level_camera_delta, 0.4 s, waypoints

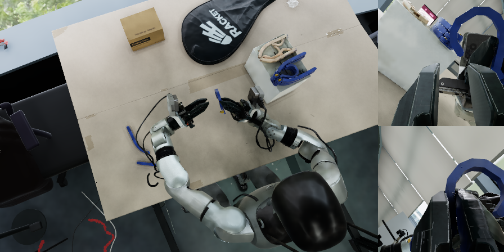R 103 753 212, -81 -54 22, -19 60 78, 6. L 51 789 219, 84 -21 51, 24 -69 -68, 19. Camera 942, 0 98 18, 100 0 0

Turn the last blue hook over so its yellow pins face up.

R500500500500500500494 L497484515504491476499
